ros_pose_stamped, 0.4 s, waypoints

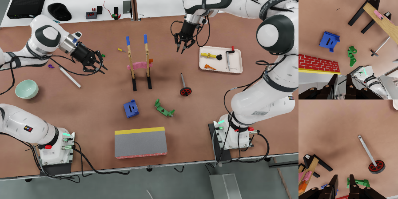R 438 -257 211, -41 28 -87, -52 -85 -2, 25. L 279 189 291, -30 -65 -69, 68 -66 32, 20. Camera -264 -18 1050, 42 -2 -91, -8 -100 -1
right_pose: {position: {x: 0.4385, y: -0.2568, z: 0.2106}, orientation: {x: -0.931, y: 0.260, z: 0.244, w: 0.080}}
right_gripper: {position: 0.0252}
left_pose: {position: {x: 0.2791, y: 0.1889, z: 0.2912}, orientation: {x: 0.868, y: 0.306, z: -0.273, w: 0.281}}
left_gripper: {position: 0.0196}

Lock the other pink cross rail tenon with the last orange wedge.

right_pose: {position: {x: 0.4550, y: -0.3442, z: 0.1783}, orientation: {x: -0.966, y: 0.016, z: 0.257, w: 0.003}}
right_gripper: {position: 0.0256}
left_pose: {position: {x: 0.2790, y: 0.1889, z: 0.2913}, orientation: {x: 0.868, y: 0.305, z: -0.272, w: 0.281}}
